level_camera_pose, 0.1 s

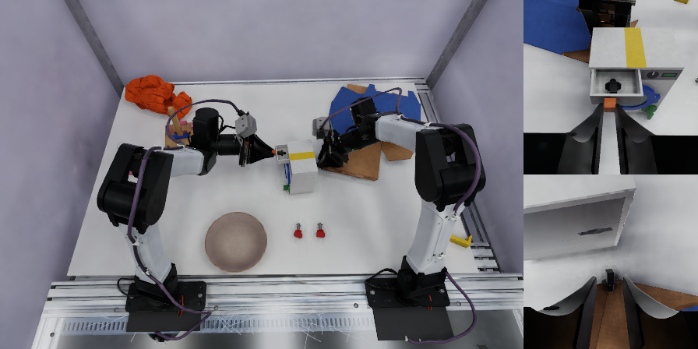R 167 819 525, -76 64 6, 7 -1 100, 25. L 7 730 499, 98 15 11, 11 -1 -99, 12. Camera 855, -2 86 50, 100 2 0
R542705381424564506507499600025 L502682375598515511511499401012

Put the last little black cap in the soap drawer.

R542708381425566506507499600025 L502682375598515511511499401000
